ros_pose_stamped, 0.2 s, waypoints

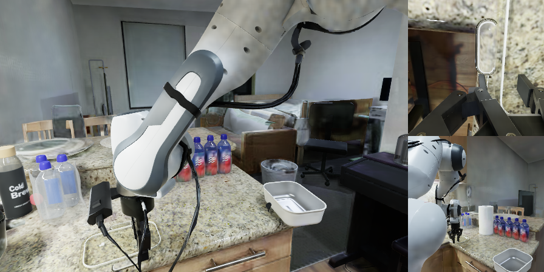R 494 359 15, 0 0 -100, 100 -3 0, 42. Camera 11 424 414, 87 -44 -23, -45 -89 -2
pose: {position: {x: 0.4940, y: 0.3593, z: 0.0149}, orientation: {x: 0.719, y: 0.695, z: 0.002, w: 0.001}}
gripper: {position: 0.0419}

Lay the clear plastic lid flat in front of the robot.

pose: {position: {x: 0.4924, y: 0.3583, z: 0.0158}, orientation: {x: 0.722, y: 0.692, z: -0.002, w: 0.000}}
gripper: {position: 0.0022}
